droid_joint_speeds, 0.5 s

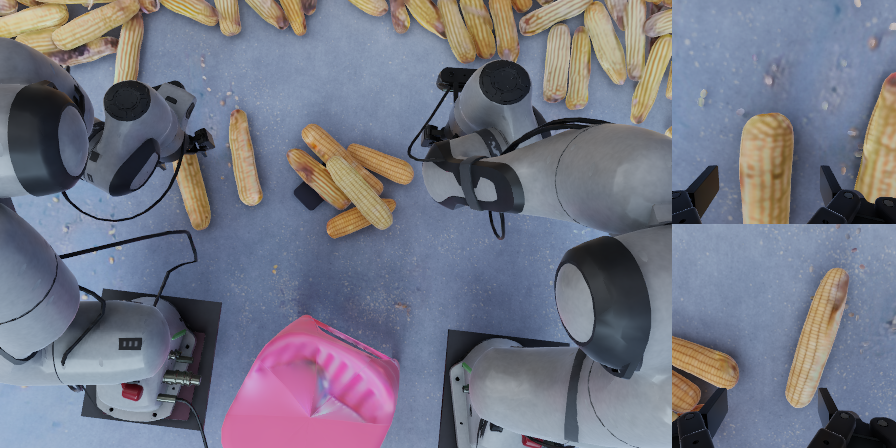R joints -6 10 21 -150 -10 160 21, 414 -204 156, 1 0 -100, 4 -100 0, 77. L joints 8 23 0 -157 31 181 -49, 359 331 62, 1 0 -100, 41 -91 1, 84. Camera 71 -16 1304, 15 2 -99, 11 -99 0

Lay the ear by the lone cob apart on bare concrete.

[0.13, -0.01, 0.13, -0.04, -0.05, 0.02, -0.15, 0.13, 0.55, -0.47, -0.71, -0.14, -0.72, -0.34, 0.55, 0.05]
